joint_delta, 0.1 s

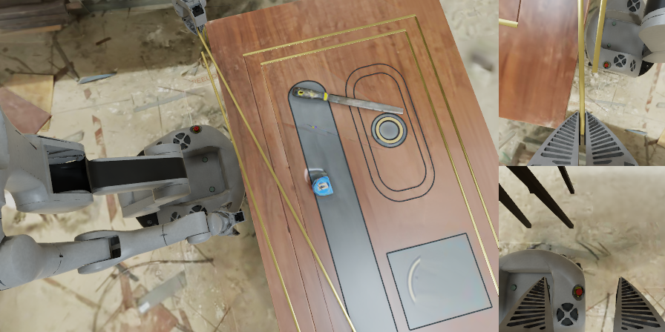R joints -77 -4 1 -92 1 -74 2, 241 -257 -268, 21 0 -98, 0 -100 0, 119. L joints -48 71 150 -103 -26 32 -50, 291 427 8, 0 0 -100, -98 -22 0, 8. Base. Camera 312 -250 1003, 4 15 -99, 97 -25 0

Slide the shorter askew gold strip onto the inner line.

L500500501501500498500492 B500500500
